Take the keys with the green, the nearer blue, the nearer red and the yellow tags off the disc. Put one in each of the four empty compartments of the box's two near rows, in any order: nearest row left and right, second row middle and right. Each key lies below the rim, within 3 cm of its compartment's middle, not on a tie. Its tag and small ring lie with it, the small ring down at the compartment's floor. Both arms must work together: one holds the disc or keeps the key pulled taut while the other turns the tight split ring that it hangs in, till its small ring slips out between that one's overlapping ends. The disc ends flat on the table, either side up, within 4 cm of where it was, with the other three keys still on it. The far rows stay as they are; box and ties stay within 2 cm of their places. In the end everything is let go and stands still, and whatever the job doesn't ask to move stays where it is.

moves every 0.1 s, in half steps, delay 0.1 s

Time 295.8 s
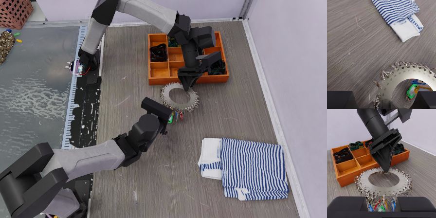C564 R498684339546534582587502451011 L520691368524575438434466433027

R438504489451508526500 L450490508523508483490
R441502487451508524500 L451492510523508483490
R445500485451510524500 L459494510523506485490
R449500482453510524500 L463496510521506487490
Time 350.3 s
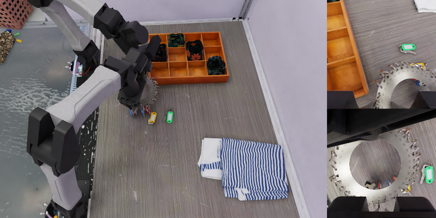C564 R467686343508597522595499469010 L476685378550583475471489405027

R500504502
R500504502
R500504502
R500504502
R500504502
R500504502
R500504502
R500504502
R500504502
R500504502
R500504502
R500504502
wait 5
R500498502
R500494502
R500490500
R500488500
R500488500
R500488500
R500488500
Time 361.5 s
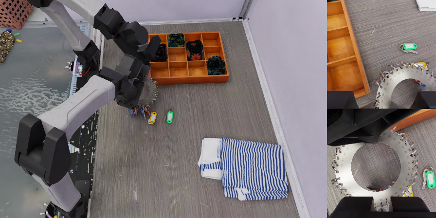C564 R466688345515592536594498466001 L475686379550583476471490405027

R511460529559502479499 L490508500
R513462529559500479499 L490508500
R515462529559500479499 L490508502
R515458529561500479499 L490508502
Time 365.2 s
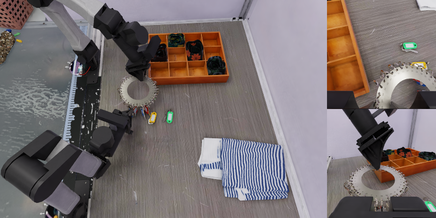C564 R466691345537508593593500463001 L475686379550583476471489405027

R502488500 L504494492
R502488500 L504494494
R502488502 L504494494
R502488502 L504494494
R502488502 L504494494
R502488502 L504494494
R502488500 L504494494
R502488500 L504494494
R502490502 L504494494
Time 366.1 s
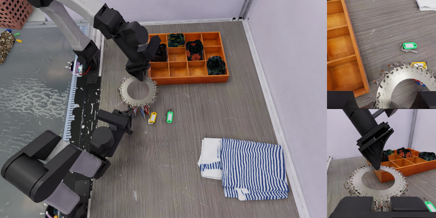C564 R466691345537508593593500463001 L475686379550583475471489405027

R502490502 L504494494
R502490502 L504494494
R502490502 L504496494
R502490502 L502496496
R502490502 L502496496
R502490502 L502496496
R502490502 L502496496
R502490502 L502496496
R502494498502500498514 L502496496
R500496496502500498511 L502496496
R498498492502500498510 L502496496
R495512484 L504498500
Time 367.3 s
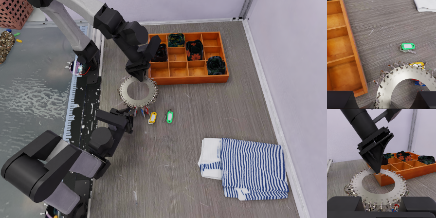C564 R466688345537504593593500463014 L475686378549583474471488405027

R491522478484498507500 L506498502
R491524476473498513500 L506498504
R493526482459498518500 L506498504
R495544486443498525500 L506498504
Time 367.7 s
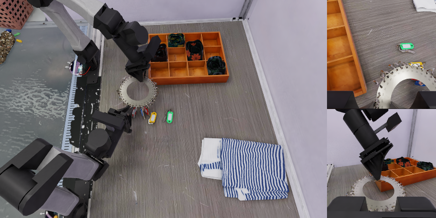C564 R466683344536500593593499464011 L475686378549583473470487405027

R497568488428498531500 L506498504
R493586480420498534500 L506498504
R485602471414498536500 L506498504
R480602463412498538500 L504498504
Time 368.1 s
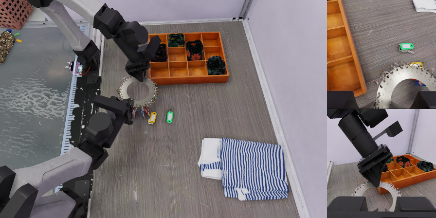C564 R468675347535516592593499464011 L475685377549583473470487405027

R478590459414498536500 L504500504
R478578457416498532500 L502502506
R478578457416498532500 L502502506
R474584455416498532500 L502502506
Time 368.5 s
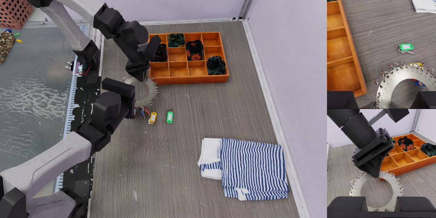C564 R469676348532543585594500465011 L475685377550583473470487405027

R474584451416498532500 L502502506
R472576449417496530500 L502502506
R474568449419496528500 L502502506
R472560447421496526500 L502502504
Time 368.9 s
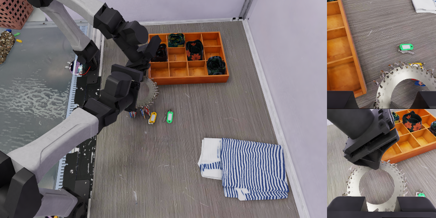C564 R469679349525567570594501466011 L475685377550582473470487405027

R473554445421496526500 L502502504
R471550443421496526500
R473544441421496526500
R471540439421496526500
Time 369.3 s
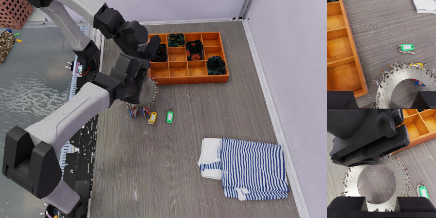C564 R470680351518584551594500466011 L475685378550582474471488405027

R469538434435496521500
R469534432449496516500
R467530432461496512500
R474522447469496511500
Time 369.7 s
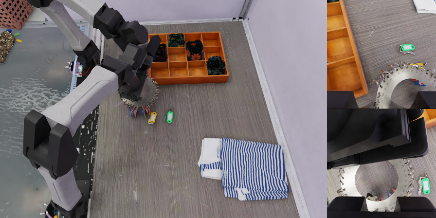C564 R469682349512593533594500466011 L476685378550582474471488405027

R480520459476494509500
R484518463478494507500
R484518467480496507500
R484518467480496507500
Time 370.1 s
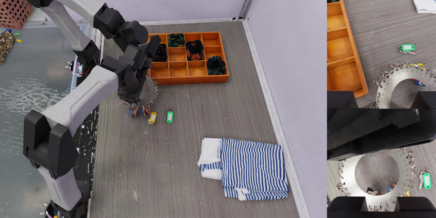C564 R468683347511595531594500467011 L476685378550582474471488405027

R486518467480496507500
R486518467480496507500
R485518469480496507500
R483518469480496507500
R485518469480496505500
R485518469480496505500
R485518469480496505500
R485518469480496507500
R485518469480496507500
R485516473482496505500
R487514475484496505500
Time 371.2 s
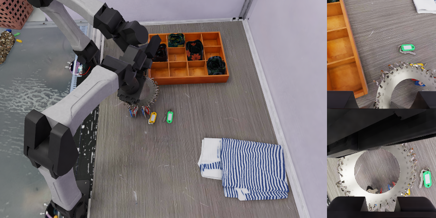C564 R468683346510595529594500467011 L476685378550582474471488405027

R489512477486496505500
R489512477486496505500
R489512477486498505500
R489512477486498505500
R489512477486498505500
R489512477486498505500
R489516475486498505500
R491518474486498505500
R491516476488498505500
